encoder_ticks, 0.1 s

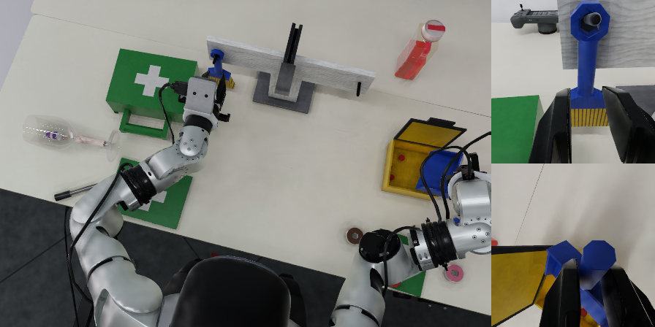R joints -69 -23 -68 19 54 79 -77, 362 -334 115, 52 -24 -82, -82 -40 -41, 14. L joints -52 49 -50 3 -70 5 42, 433 148 117, 97 0 -24, 0 -100 1, 23. Camera 74 -2 940, 25 6 -97, 24 -97 0
1261,1786,1275,2261,2664,2951,1170,14,1460,2607,1482,2086,1255,2110,2524,23

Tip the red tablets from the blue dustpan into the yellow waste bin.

1261,1786,1275,2261,2664,2951,1170,0,1460,2607,1482,2086,1255,2110,2524,23
